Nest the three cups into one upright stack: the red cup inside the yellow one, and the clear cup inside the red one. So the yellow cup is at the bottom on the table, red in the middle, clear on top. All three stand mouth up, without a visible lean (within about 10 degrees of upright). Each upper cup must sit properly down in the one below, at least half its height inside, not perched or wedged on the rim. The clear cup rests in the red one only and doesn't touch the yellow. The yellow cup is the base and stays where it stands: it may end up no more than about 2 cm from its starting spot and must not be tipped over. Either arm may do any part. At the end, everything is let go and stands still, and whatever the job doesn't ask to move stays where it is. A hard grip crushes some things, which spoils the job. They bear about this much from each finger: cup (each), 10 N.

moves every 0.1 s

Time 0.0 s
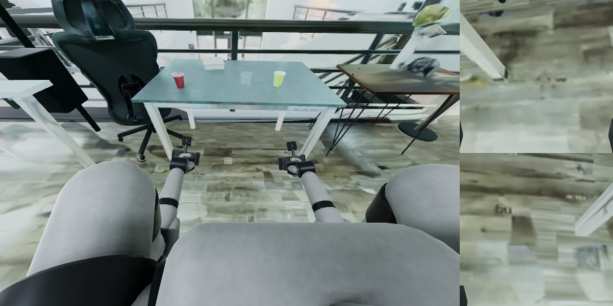C547 R586658382514567573598481499089e574603266 L444652387487563577598520500089e454603267

R500489500 L491490498500498499500
R502476500 L482478496500496499500
R501460502 L470463494500493498500
R503453501 L463458492500492498500
R504450501 L461454492500492498500
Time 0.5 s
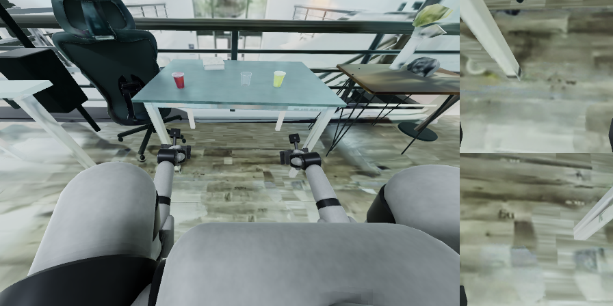C547 R585643382513567573598482500089e576603265 L433638385482564575598515510090e452603267

R505450501 L464457491499492498500
R504448502e503496508 L465455492500492497500e496496507
R504447503e502495511 L464451494501492497500
R502447503 L465451494500492497500
R501447503 L466452494500492497500
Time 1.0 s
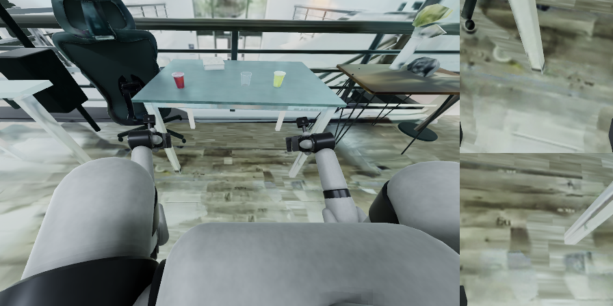C547 R586620382513567573598481500089e579600269 L414618380475567570596509525090e449599271

R502446503 L466450494501493498500
R502446502 L464450493501492498500
R502447502 L464451493500492498500
R502446502 L464450494500492497500
R501446502 L464451494500492497500
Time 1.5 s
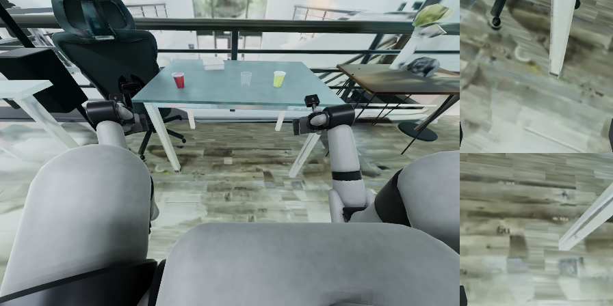C547 R586599382513567573598481500089e581594277 L399597377470569566593505537090e443591279

R502446502 L463451493500492498500
R501446502 L464451493500492498500
R507445500 L463450492500491497500
R507451499 L469455492500493498500
R504456500 L475457494501494499500
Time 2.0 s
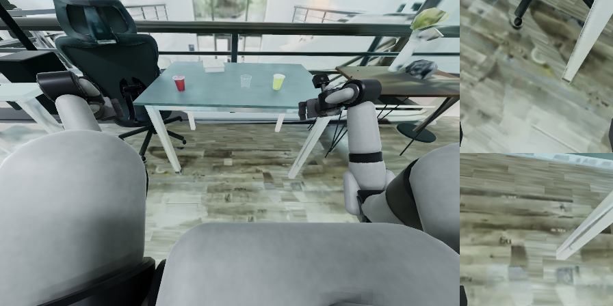C547 R585580383512566574598482500089e588585284 L381582373465571561587499550090e437579287

R503474499 L485474496500497500500
R502485499 L492486498
R502493499e502496501 L497493498
R502498498e503501501 L497499497e496501499
R502500498e503503501 L498500498
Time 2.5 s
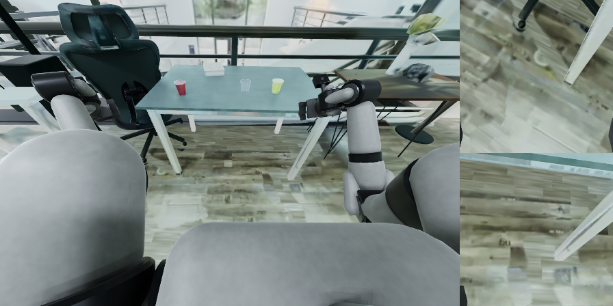C547 R586581383512566574598482500089e588584284 L379583373465572560586499551090e436578287

R502500498e503503501 L497498498
R502498499e503503501 L498498499
R501498500e503503501 L498498499
Re503503501 Le497503501
Re503504501
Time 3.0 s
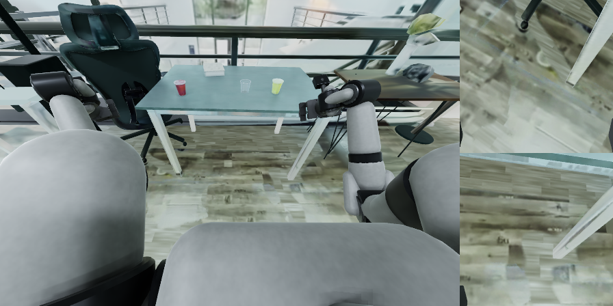C547 R586581383513566574598481500089e588584284 L378582372464571560586500552090e436578286

Re503504501
Re503504501
B505498500
B509496500
B514494500
B517493500
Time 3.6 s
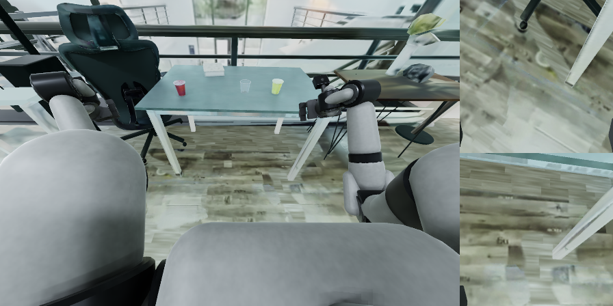C547 R586581383513566574598481500089e588584284 L378582372464571560586500552090e436578286

B518492500
B518492500
B518492500
B518492500
B518492500
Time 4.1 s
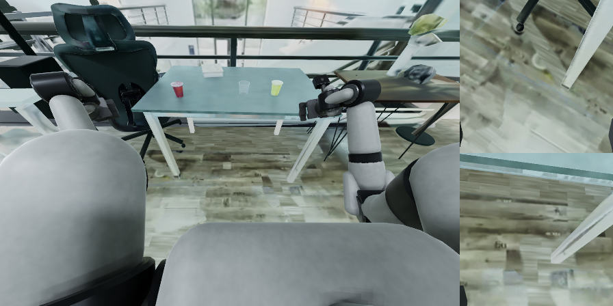C547 R586581383513566574598481500089e588584284 L378582372464571560586500552090e436578286

B518492500
B518492500
B519492500
B519492500
B519492500
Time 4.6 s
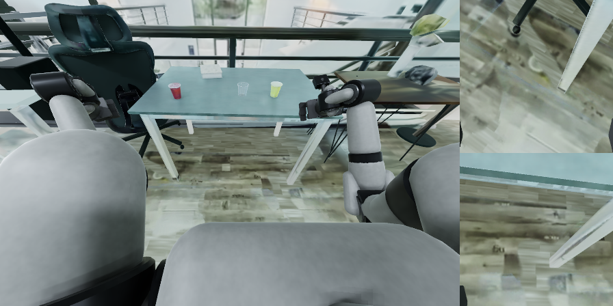C547 R586581383513566574598481500089e588584284 L378582372464571560586500552090e436578286

B518492500
B518492500
B518492500
B518492500
B518492500
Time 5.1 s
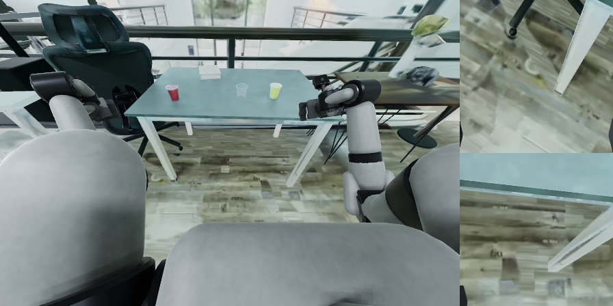C547 R586581383513566574598481500089e588584284 L378582372464571560586500552090e436578286

B518492500
B518492500
B518492500
B518492500
B518492500
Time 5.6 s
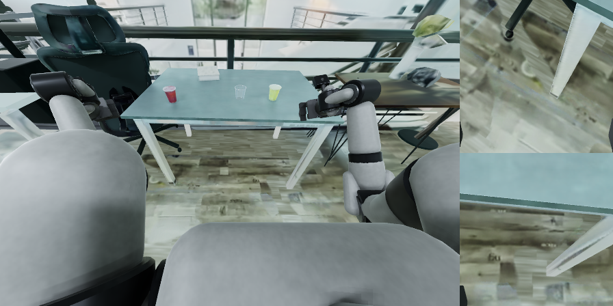C547 R586581383513566574598481500089e588584284 L378582372464571560586500552090e436578286

B518492500
B518492500
B518492500
B518492500
B519492500
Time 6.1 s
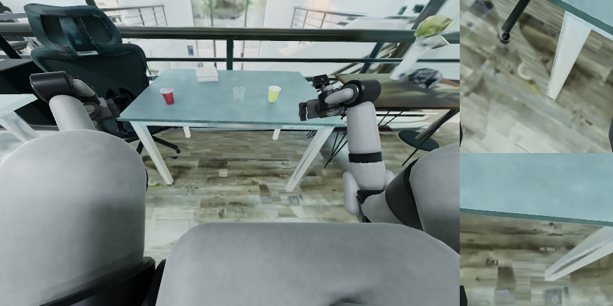C547 R586581383513566574598481500089e588584284 L378582372464571560586500552090e436578286

B519492500
B519492500
B518492500
B518492500
B518492500
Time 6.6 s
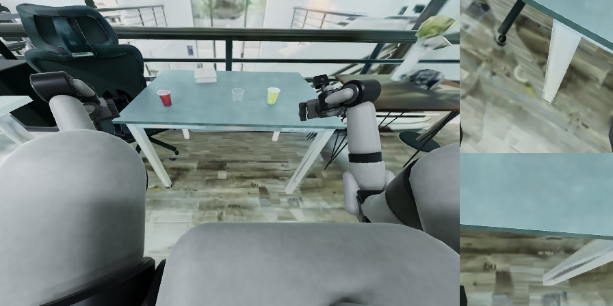C547 R586581383513566574598481500089e588584284 L378582372464571560586500552090e436578286

B518492500
B518491500
B518491500
B518492500
B518492500
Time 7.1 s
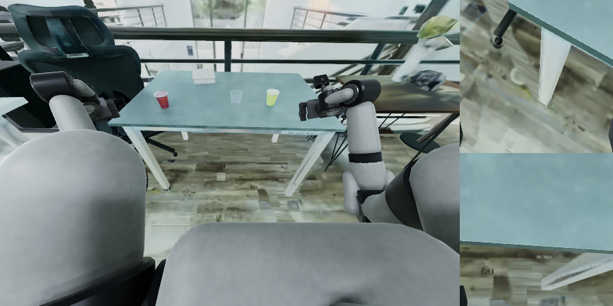C547 R586581383513566574598481500089e588584284 L378582372464571560586500552090e436578286

B518492500
B518492500
B518492500
B519492500
B519492500
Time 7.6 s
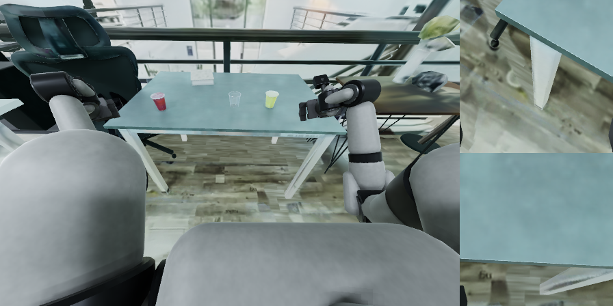C547 R586581383513566574598481500089e588584284 L378582372464571560586500552090e436578286

B519492500
B518492500
B518492500
B518492500
B518492500
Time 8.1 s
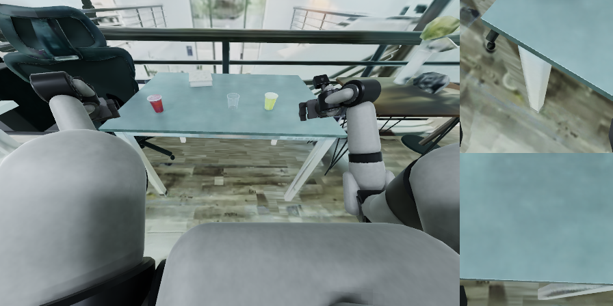C547 R586581383513566574598481500089e588584284 L378582372464571560586500552090e436578286

B518492500
B518492500
B518492500
B518492500
B518492500
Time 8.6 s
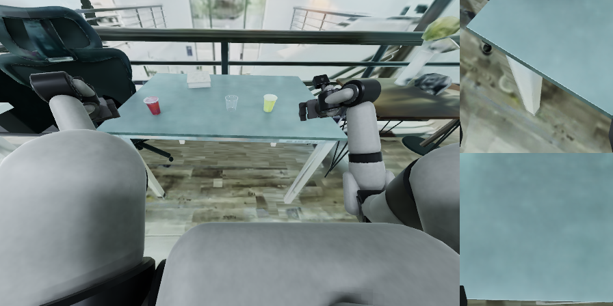C547 R586581383513566574598481500089e588584284 L378582372464571560586500552090e436578286

B518492500
B518492500
B519492500
B519492500
B519492500
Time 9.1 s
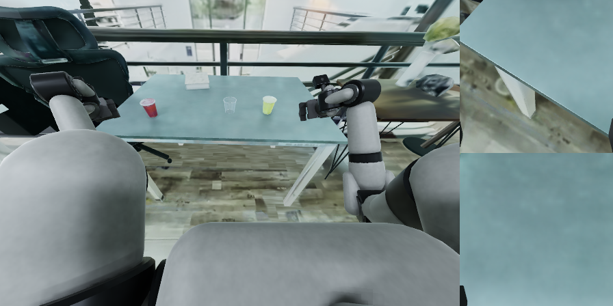C547 R586581383513566574598481500089e588584284 L378582372464571560586500552089e436578286

B518492500
B518492500
B518492500
B518492500
B518492500
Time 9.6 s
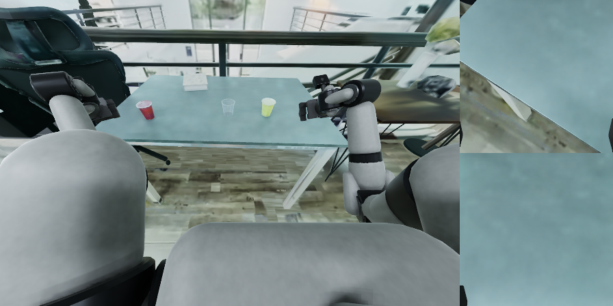C547 R586581383513566574598481500089e588584284 L378582372464571560586500552089e436578286

B518492500
B518492500
B518492500
B518492500
B518492500
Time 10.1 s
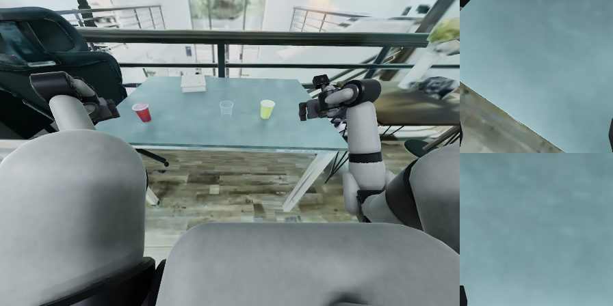C547 R586581383513566574598481500089e588584284 L378582372464571560586500552089e436578286

B519492500
B519492500
B519492500
B518491500
B518491500
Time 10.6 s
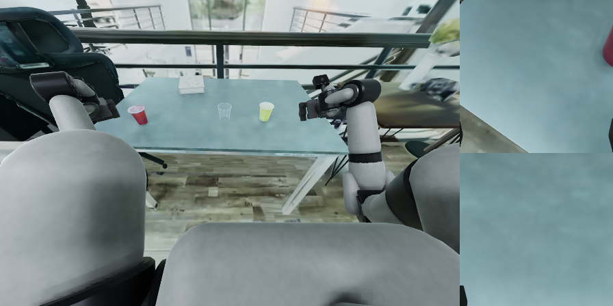C547 R586581383513566574598481500089e588584284 L378582372464571560586500552089e436578286

B518492500
B518492500
B518492500
B518492500
B518492500
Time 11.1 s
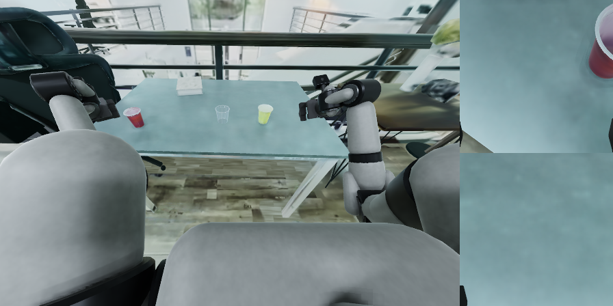C547 R586581383513566574598481500089e588584284 L378582372464571560586500552089e436578286

B518492500
B518492500
B518492500
B519492500
B519492500
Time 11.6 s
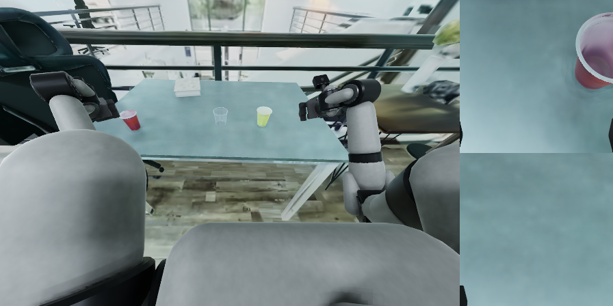C547 R586581383513566574598481500089e588584284 L378582372464571560586500552089e436578286

B519492500
B518492500
B518492500
B518492500
B518492500
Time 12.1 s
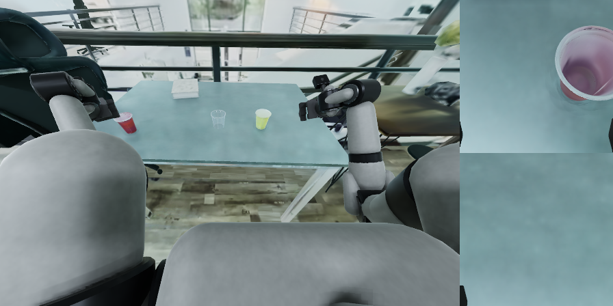C547 R586581383513566574598481500089e588584284 L378582372464571560586500552089e436578286

B518492500
B518492500
B518492500
B518492500
B518492500
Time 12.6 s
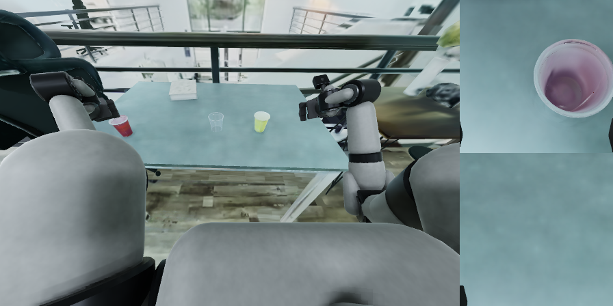C547 R586581383513566574598481500089e588584284 L378582372464571560586500552089e436578286

B518492500
B518492500
B518492500
B519492500
B519492500
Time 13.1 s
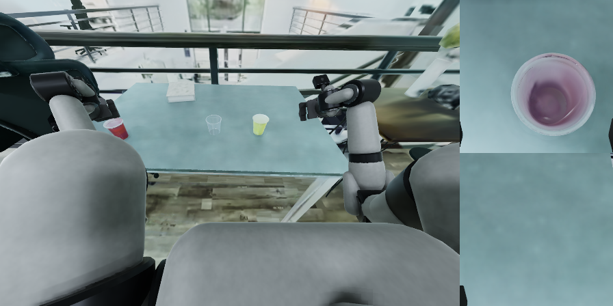C547 R586581383513566574598481500089e588584283 L378582372464571560586500552089e436578286

B519492500
B518492500
B513493500
B509495500
B505497500
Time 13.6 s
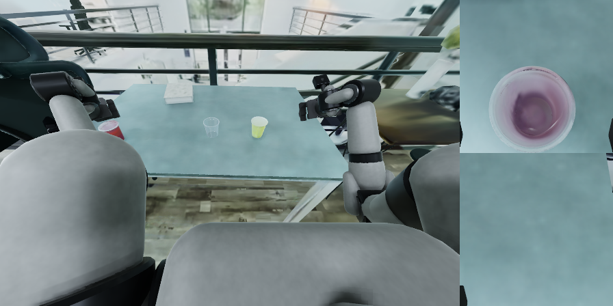C547 R586581383513566574598481500089e588584283 L378582372464571560586500552089e436578286

hold
hold
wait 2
L498508502
L494517504
L494524505
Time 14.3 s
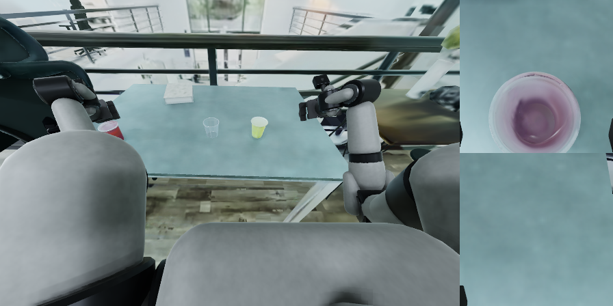C547 R586581383513566574598481500089e588584284 L376584373463571561585500552089e436578286

L496523504
L498517505
L499511504
L500510504
L500509505
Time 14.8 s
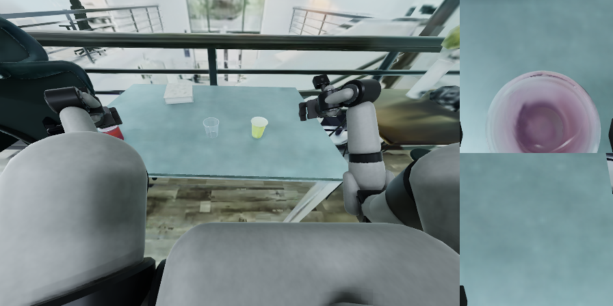C547 R586581383513566574598481500089e588584284 L374592375463571560585500553089e436579285

L500509505
L501508505
L501507505
L501508505
L502506504
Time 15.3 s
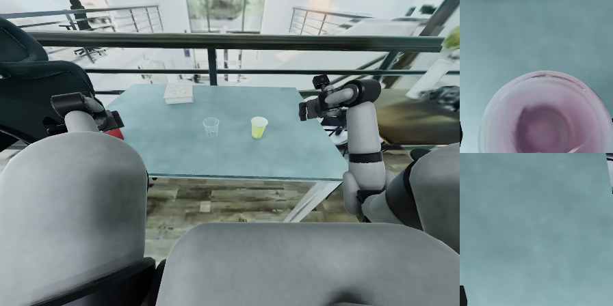C547 R586581383513566574598481500089e588584284 L373596376463571559585500553089e436579285

L502502503
L503500503
L503500502
L503500502
L502499502
L502499502
L501499501
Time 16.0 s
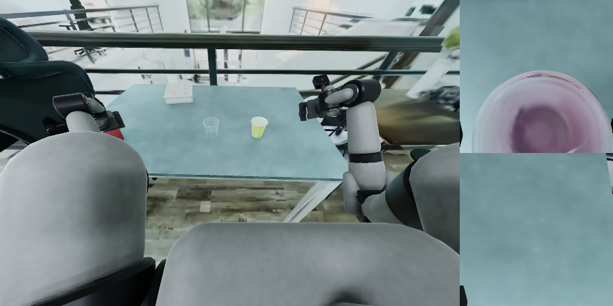C547 R586581383513566574598481500089e588584284 L373597376464572560585500552089e436579286

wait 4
L502501501500500500490
L503502502500500500490
L502502502500500500481
L500500500500499500486
L499500499500499500493
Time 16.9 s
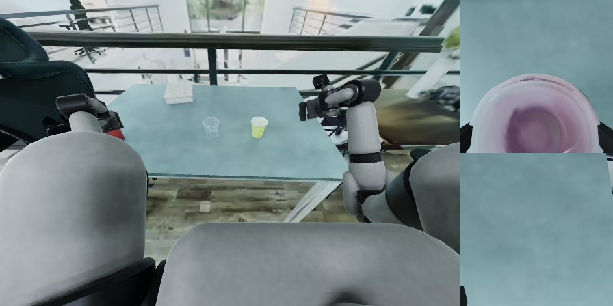C547 R586581383513566574598481500089e588584284 L375597377464571560586499552064e437579286

L499500499
L498500498
L498500498
L499500499
hold
L503493499500501500500
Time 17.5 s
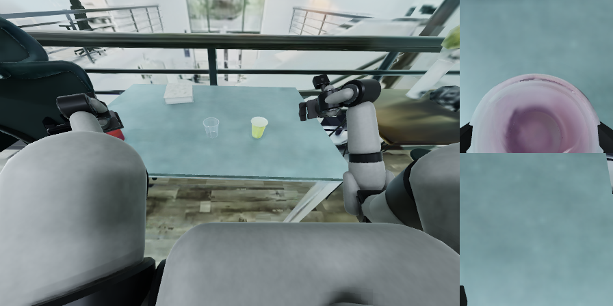C547 R586581383513566574598481500089e588584284 L375597377464571560585499552064e437580286

L506486500500503500500
L524475501500507500500
L541468502500511500500
L546473504501512500500
L538483501500509500500
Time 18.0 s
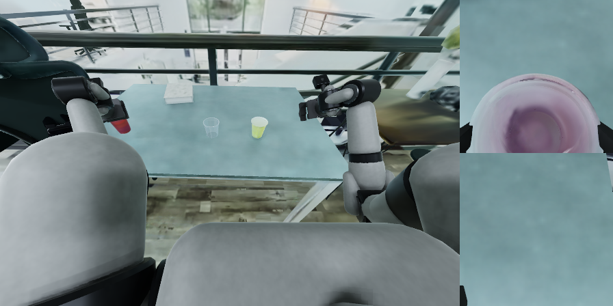C547 R586581383513566574598481500089e588584284 L389584378471570565591500541064e437580285

L535492499499508499500
L524496500499506499500
L523493501500505500500
L529492500500506501500
L536490500499508501500
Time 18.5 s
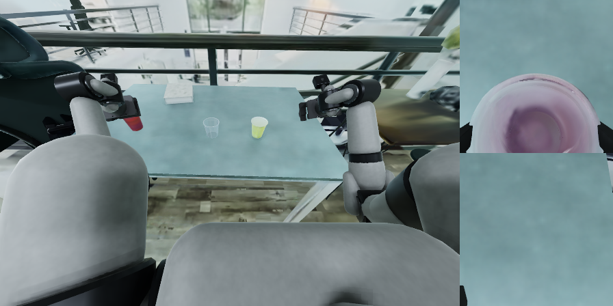C547 R586581383513566574598481500089e588584283 L404581379480570568595498530064e436581284

L521494499499505501500
L520494499499504501500
L529493499499506500500
L539490500499508500500
L525490500499505500500
